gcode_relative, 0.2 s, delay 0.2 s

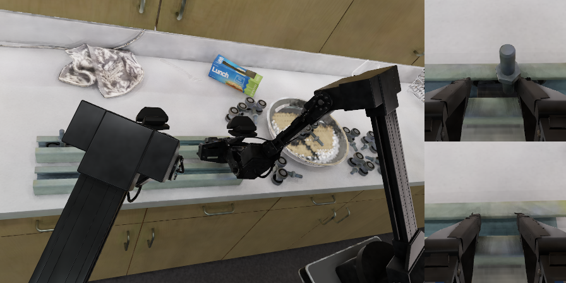R 485 -222 51, 84 -12 -53, -14 -99 0, 33. L 515 -9 55, 80 -12 -58, -15 -99 -1, 40. Camera 29 193 710, 51 -46 -73, -37 -88 30

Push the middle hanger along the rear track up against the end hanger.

T1 G91 G1 X0.0 Y-0.3 Z-0.3 A-0.1 B0.4 C0.1 S33.6
T2 G91 G1 X3.6 Y28.9 Z0.9 A0.0 B0.0 C0.0 S40.0
